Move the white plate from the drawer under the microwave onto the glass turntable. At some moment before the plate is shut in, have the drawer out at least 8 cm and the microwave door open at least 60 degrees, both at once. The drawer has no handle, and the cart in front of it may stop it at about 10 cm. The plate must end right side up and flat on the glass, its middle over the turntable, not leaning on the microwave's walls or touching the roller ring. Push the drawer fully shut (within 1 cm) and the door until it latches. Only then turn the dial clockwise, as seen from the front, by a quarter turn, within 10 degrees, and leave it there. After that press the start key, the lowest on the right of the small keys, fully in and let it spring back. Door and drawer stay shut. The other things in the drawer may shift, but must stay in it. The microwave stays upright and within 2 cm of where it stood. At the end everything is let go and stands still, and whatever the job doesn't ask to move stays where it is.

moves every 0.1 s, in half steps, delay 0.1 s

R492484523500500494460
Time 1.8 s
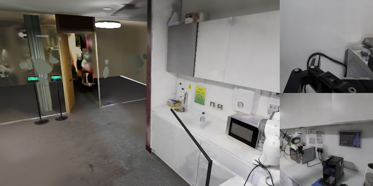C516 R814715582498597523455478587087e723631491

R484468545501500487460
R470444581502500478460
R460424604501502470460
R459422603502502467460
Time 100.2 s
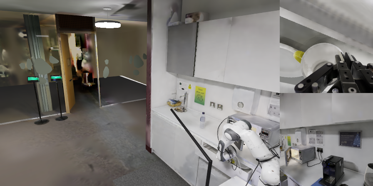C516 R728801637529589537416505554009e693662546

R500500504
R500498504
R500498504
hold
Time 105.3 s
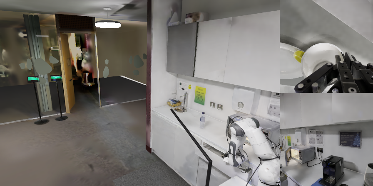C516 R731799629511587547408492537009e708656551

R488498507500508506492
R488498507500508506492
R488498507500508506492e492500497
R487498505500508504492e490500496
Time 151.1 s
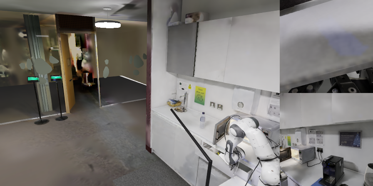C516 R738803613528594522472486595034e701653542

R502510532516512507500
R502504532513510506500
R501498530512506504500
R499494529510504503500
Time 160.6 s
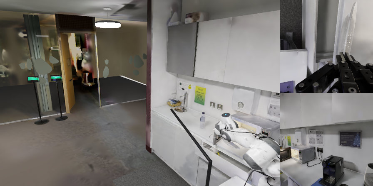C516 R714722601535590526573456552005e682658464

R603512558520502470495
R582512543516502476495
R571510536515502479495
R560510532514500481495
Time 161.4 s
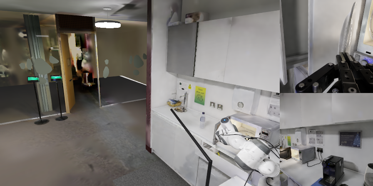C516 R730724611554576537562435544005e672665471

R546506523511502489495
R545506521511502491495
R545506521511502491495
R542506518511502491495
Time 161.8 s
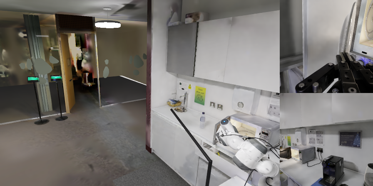C516 R733724613556573538559432543005e671666473

R536506514510502494495e482518520
R530504511509502494495
R528502510507502497495
R526500511507502497495
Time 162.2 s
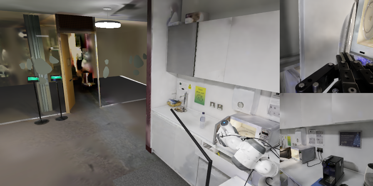C516 R735725614559571539557429542005e669667475

R526502511508502499495
R523502508506502500495
R515502505
R505500502
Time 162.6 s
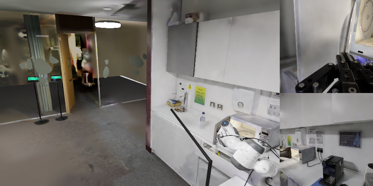C516 R738725615560569541557428539005e668668476

hold
R496500501
hold
hold
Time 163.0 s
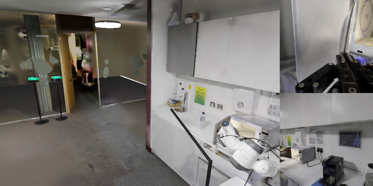C516 R738725615560569541557427538005e668668476

hold
hold
R512508519500498496495
R528516538503496490495
R545526559506494487495
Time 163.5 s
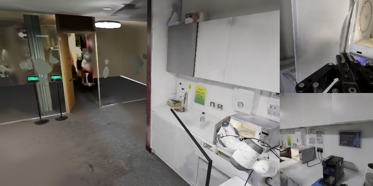C516 R739725616560568542555426539005e667669478

R559532571507494484495
R563536576507494484495
R560536579506492487495
R553534584506492487495
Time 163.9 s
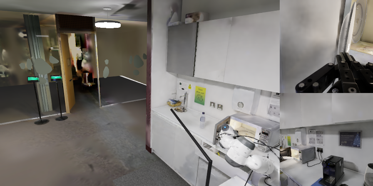C516 R748729625566559547546419537005e664671490

R548532586506492489495
R548528588505492491495
R550524588505492491495
R547516580506492493495
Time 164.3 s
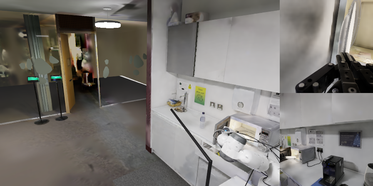C516 R757734635569551551537414536005e663674507

R551512579504492494495
R554508580504494494495
R546504572503494497495
R550500575504494499495
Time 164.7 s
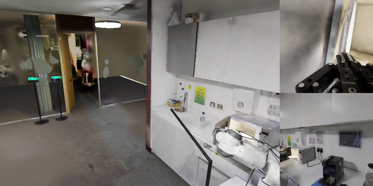C516 R767737644571547553532412535005e665676522

R554498575506494498495
R545496570504494500495
R551494572504496500495
R554492575504496500495
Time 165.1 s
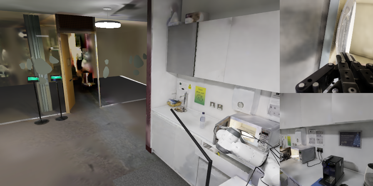C516 R777739652571544554528411535005e670678534

R542490567505494502495
R547488569505494502495
R553488572505496502495
R536486563504496505495
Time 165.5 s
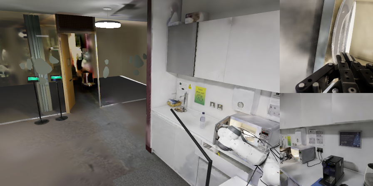C516 R786741658572543554527410535005e677679544

R543484569504496505495
R549482573506494504495
R534480564506494504495
R532482558506494504495
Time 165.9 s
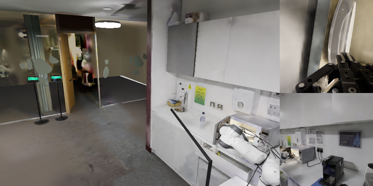C516 R795742664572543554527411536005e684680552

R527484556507496506495
R522490554507496506495
R522492554506494504495
R513494544506494504495
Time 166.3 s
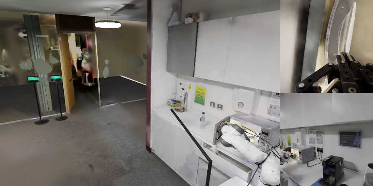C516 R801744668572544554528411535005e690681558

R504498537505496502495
R495498530503496503495
R489498526
R486496523504498505495
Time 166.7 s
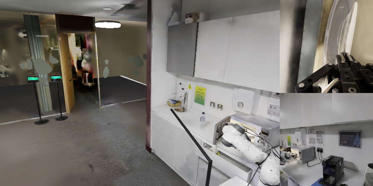C516 R804745671572543555527410535005e693682560

R487496522504498505495
R487494522504498505495
R487494522505498507495
R487494522505498507521
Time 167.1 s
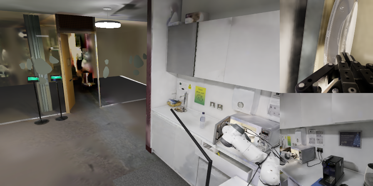C516 R804745671572543555526410535005e693683561

R487494522505498507521
R489494520505498507521
R493490514504500505512
R498488505
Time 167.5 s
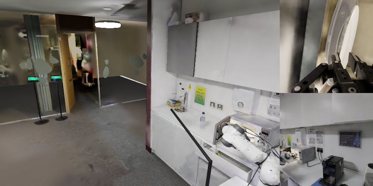C516 R802746673570543557527410535025e693683561

R500500500500500500500
R500500500
hold
hold
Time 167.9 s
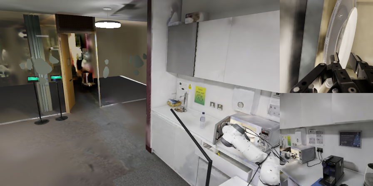C516 R802746674570543557527410534027e693683561

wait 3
R495500493
R488500487
R477498479
R467496470
R452490457
R445484444
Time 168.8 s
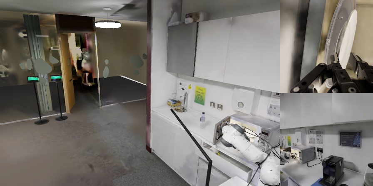C516 R800746674570543557527410535027e693683561

R438480432
R434478423
R433480413
R431484405
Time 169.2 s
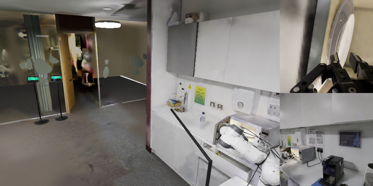C516 R791743669570542559525410535027e684681553

R445488412500506504500
R446492408501506504500
R450492408
R453492409
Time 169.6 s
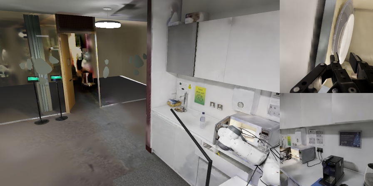C516 R781741659569542559526410534027e676679543

R466494425
R471494434
R476492441
R480492445
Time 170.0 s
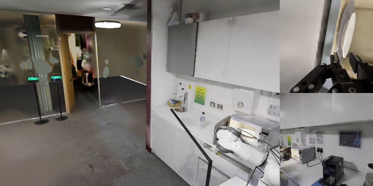C516 R775741652569542559526410534027e670678535

R482492449
R483492453
R487492456
R488492460
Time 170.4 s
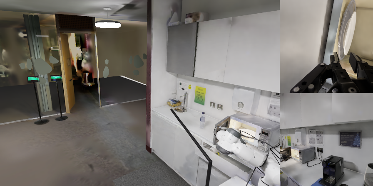C516 R772740648569543558526410535027e668677530

R491492461
R491492461
R492490464
R496490469
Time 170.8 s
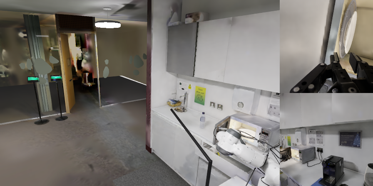C516 R770740645569543558527410535027e667677527

R500492472
R503492475
R504492477
R504492479
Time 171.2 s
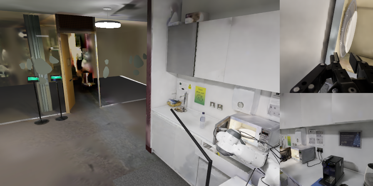C516 R769740644569543558527410535027e666677525

R501492482
R499494487
R501496493
R503496497
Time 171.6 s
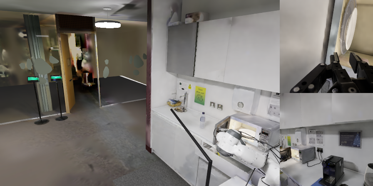C516 R769739642570543557529410533027e665677524

R504498500
R503498503
R501498504
R501500504
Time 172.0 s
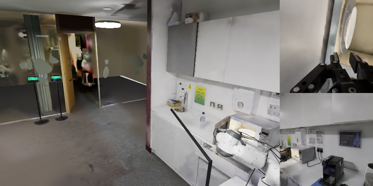C516 R769739641570542557528410533027e665677523

hold
R500500504
R500500504
R500502504
